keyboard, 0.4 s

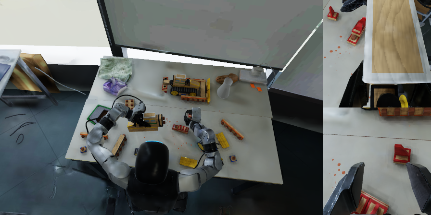R 166 1027 542, -18 60 78, 98 17 9, 50. L -63 937 460, 84 51 -17, -3 -26 -96, 31. Camera 1107, 0 86 51, 100 0 0

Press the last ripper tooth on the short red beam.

R> d5 f14 w8 k4 e4 l4 L> x31
